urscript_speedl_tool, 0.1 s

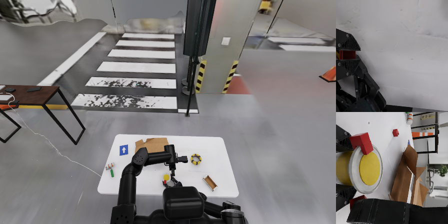R 6 1280 438, -66 31 69, 72 -1 69, 58. L 69 1232 464, 11 98 -18, 8 -19 -98, 18. Camera 1299, 1 71 70, 100 -2 0

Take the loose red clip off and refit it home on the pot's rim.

speedl(in_tool([0.000, -0.004, 0.000, 0.02, 0.00, 0.00]), a=5) # right
rq_move(149) # right
speedl(in_tool([0.021, -0.010, -0.062, 0.06, 0.04, -0.03]), a=5) # left
rq_move(245) # left
